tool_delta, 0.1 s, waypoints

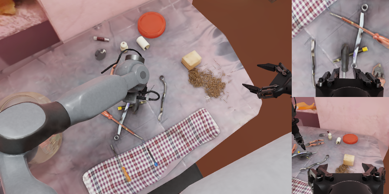R 348 853 372, -64 56 53, 64 1 77, 89. L -42 1036 365, 1 99 10, -99 -1 14, 36. Camera 1110, 0 95 33, 100 0 0

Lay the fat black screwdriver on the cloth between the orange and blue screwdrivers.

L501498549500496497501
